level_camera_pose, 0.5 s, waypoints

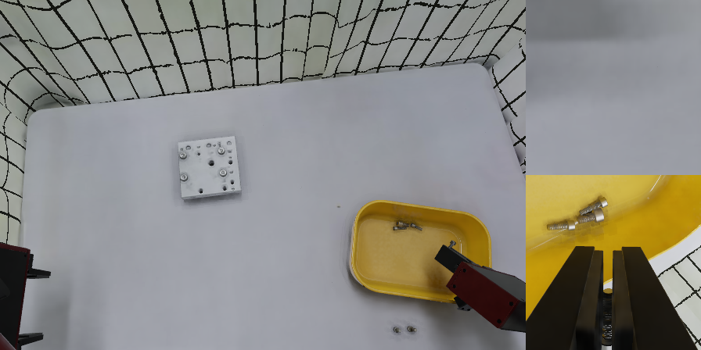R 325 613 55, -35 70 62, -85 -52 11, 3. L -322 589 -19, 0 100 0, -5 0 100, 78. Camera 720, 3 95 30, 100 -3 0
R581653264465570562415448511003 L420647245500600500495500600078

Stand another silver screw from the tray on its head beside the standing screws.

R579646253473546585408514463000
